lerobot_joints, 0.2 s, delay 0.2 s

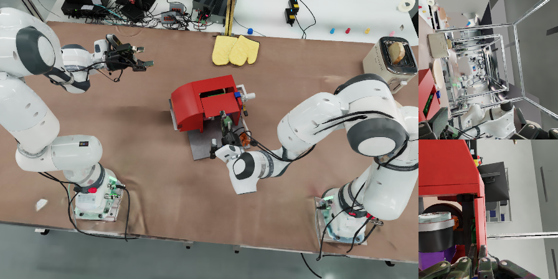R joints 60 25 23 -135 -118 91 68, 295 9 192, 95 31 -1, 1 0 100, 4. L joints 10 8 0 -141 -89 75 67, 439 323 347, 3 -98 22, -15 21 97, 85. Camera -283 28 1110, 44 3 -90, 9 -100 1
{"right_j1.pos": 59.8, "right_j2.pos": 24.9, "right_j3.pos": 23.5, "right_j4.pos": -135.1, "right_j5.pos": -117.7, "right_j6.pos": 90.7, "right_j7.pos": 68.1, "right_grip.pos": 5, "left_j1.pos": 10.1, "left_j2.pos": 7.6, "left_j3.pos": 0.4, "left_j4.pos": -141.1, "left_j5.pos": -88.9, "left_j6.pos": 74.5, "left_j7.pos": 67.4, "left_grip.pos": 100}

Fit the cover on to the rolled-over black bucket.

{"right_j1.pos": 58.9, "right_j2.pos": 25.6, "right_j3.pos": 22.3, "right_j4.pos": -133.5, "right_j5.pos": -119.5, "right_j6.pos": 92.1, "right_j7.pos": 67.1, "right_grip.pos": 0, "left_j1.pos": 10.1, "left_j2.pos": 7.6, "left_j3.pos": 0.4, "left_j4.pos": -141.1, "left_j5.pos": -88.9, "left_j6.pos": 74.5, "left_j7.pos": 67.4, "left_grip.pos": 100}
